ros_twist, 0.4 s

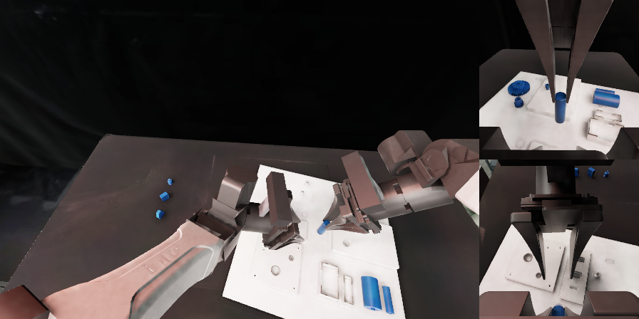R 365 -141 129, 0 71 -71, 100 1 1, 12. L 364 -81 87, 4 -96 -27, -100 -5 1, 40. Camera 192 55 550, 63 0 -78, 4 -100 2

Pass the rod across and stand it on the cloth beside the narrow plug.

right_twist: {linear: {x: 0.000, y: 0.000, z: 0.000}, angular: {x: 0.00, y: 0.00, z: 0.00}}
right_gripper: {position: 0.000}
left_twist: {linear: {x: -0.001, y: -0.017, z: -0.002}, angular: {x: -0.02, y: 0.00, z: -0.03}}
left_gripper: {position: 0.042}
